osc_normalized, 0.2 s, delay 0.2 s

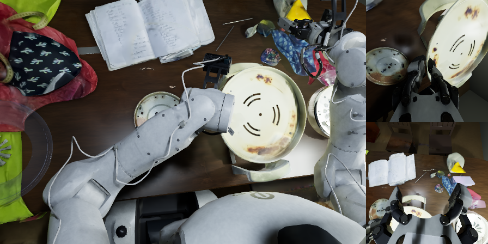R 560 -253 323, 82 10 -56, 14 -99 2, 120. L 378 -65 170, 34 -44 -83, -29 -89 35, 4. Camera 158 205 858, 22 -22 -95, -6 -97 22

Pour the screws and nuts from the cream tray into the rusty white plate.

[0.000, 0.000, 0.000, 0.000, 0.000, 0.000, -1.00, -0.012, 0.009, -0.151, 0.000, 0.068, 0.035, 1.00]
